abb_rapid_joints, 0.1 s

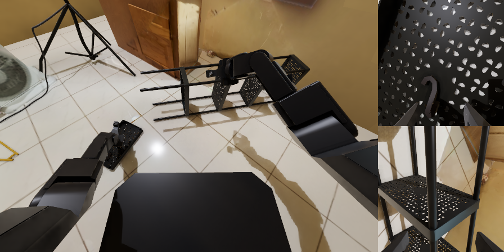R joints -48 21 38 -77 19 59 39, 719 -141 387, 68 13 -72, 71 13 69, 59. L joints 17 -24 -4 41 8 -8 -41, 519 461 55, 29 23 -93, 1 -97 -23, 39. Torso joints 324. Base. Camera 220 24 765, 50 -1 -87, -1 -100 1
T_ROB_R: MoveAbsJ [-48.3,20.9,37.7,-77.5,19.0,58.7,38.6], vmax, fine, tool0;
T_ROB_R: g_MoveTo 58.6;
T_ROB_L: MoveAbsJ [16.5,-24.0,-4.3,41.2,7.9,-7.7,-40.5], vmax, fine, tool0;
T_ROB_L: g_MoveTo 38.8;
Set_torso [323.8];
Set_base [0.0,0.0,0.0];

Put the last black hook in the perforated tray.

T_ROB_R: g_MoveTo 60.0;
T_ROB_L: MoveAbsJ [11.4,-25.7,-2.1,53.4,9.7,-7.4,-48.5], vmax, fine, tool0;
T_ROB_L: g_MoveTo 40.3;
Set_base [-0.1,0.0,0.0];
